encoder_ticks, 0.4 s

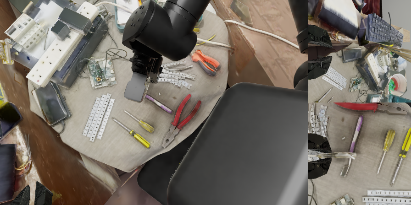R joints -101 -42 119 -132 -39 62 34, 326 -147 57, 0 1 -100, 95 32 0, 12. L joints -85 121 -87 -151 88 33 1, 347 279 242, 67 -38 -64, -50 -87 0, 22. Camera 172 29 779, 12 -16 -98, -81 -59 0
898,1574,3402,543,1605,2752,2432,12,1084,3421,1058,329,3047,2420,2061,22

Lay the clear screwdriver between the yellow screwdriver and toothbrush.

799,1674,3560,484,1897,2493,2559,0,1084,3421,1058,329,3047,2420,2061,22
